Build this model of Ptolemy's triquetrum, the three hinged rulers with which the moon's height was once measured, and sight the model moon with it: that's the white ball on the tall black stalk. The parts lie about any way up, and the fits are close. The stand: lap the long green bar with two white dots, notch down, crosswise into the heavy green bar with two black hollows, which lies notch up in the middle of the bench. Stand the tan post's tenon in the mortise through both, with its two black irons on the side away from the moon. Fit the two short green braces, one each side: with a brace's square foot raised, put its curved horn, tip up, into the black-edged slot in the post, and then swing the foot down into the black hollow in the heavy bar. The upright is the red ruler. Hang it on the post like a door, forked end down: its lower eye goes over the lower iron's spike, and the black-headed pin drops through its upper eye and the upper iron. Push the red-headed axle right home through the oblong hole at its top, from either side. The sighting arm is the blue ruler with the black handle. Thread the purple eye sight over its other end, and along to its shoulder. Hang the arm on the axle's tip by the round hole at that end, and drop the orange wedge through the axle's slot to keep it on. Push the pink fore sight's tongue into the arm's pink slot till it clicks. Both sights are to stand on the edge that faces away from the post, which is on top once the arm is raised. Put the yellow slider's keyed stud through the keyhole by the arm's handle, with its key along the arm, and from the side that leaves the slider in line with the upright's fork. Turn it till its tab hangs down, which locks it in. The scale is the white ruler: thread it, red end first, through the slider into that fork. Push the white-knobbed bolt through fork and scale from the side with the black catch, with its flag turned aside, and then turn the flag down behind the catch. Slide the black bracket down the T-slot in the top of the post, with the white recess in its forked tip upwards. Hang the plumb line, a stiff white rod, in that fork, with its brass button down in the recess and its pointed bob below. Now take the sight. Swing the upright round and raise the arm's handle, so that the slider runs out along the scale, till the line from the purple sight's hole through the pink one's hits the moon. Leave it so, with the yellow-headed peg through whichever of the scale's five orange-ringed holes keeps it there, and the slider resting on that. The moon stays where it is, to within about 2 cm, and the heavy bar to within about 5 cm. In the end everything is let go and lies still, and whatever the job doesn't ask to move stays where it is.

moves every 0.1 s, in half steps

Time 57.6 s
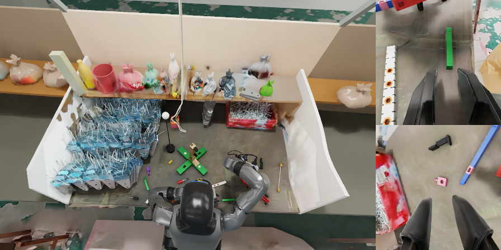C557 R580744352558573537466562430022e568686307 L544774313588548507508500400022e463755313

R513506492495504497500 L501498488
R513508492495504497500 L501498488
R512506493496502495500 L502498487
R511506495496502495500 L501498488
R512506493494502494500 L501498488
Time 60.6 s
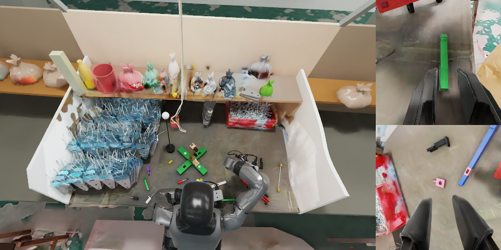C557 R580745352558574535465561429022e568686307 L555779311588547505506498400022e472758312

R511502495 L536522504
R509502497 L525514502
R509502497 L518508502
R509502497 L511504502503500499478
R509502497 L507500500503502499478
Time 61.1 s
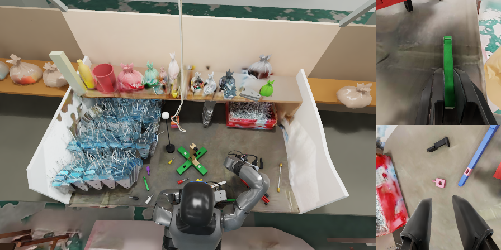C557 R580745352558574535465561429022e568686307 L559782312588547505507498400010e476759312

R509502497 L504498498501502498491
R508502496 L504496498501502498491
R505502496 L504496498503502499490
L503498499
hold
L504496498
L504496498
L504498498
L504496498
L504496498
L504496498
L504496498
L504496498
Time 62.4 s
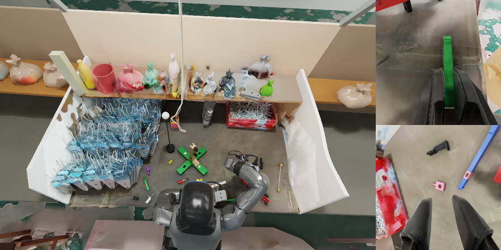C557 R581745351559573534466561429022e568686308 L559782312588547505506499400010e477758312

hold
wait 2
L500490500
L500480500
L498460499
L498448499
